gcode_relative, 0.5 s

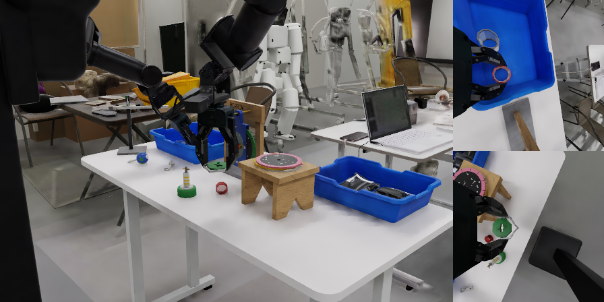R 311 -181 143, 0 -1 -100, -39 92 -1, 66. L 570 236 41, 49 -12 -87, -23 -97 0, 49. Camera -436 -1059 540, 64 71 -30, 75 -67 -1

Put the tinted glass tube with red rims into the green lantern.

T1 G91 G1 X0.0 Y0.0 Z0.0 A0.0 B0.0 C0.0 S24.3
T2 G91 G1 X0.5 Y0.0 Z0.8 A-0.4 B0.1 C-0.1 S6.1
